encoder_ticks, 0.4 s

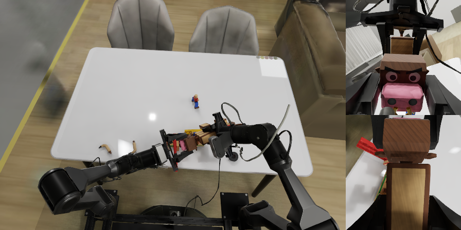R joints 22 67 -69 28 62 -103, 225 -94 274, 27 58 -77, 74 38 55, 31. L joints -44 81 -27 33 -59 9, 195 -18 258, 37 -92 13, -74 -38 -55, 44. Camera -101 13 960, 51 4 -86, 7 -100 0
2297,2810,1266,2365,2750,871,31,1551,2975,1742,2418,1382,2150,44

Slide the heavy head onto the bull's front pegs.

2296,2812,1263,2354,2751,873,0,1564,2974,1759,2424,1344,2152,0
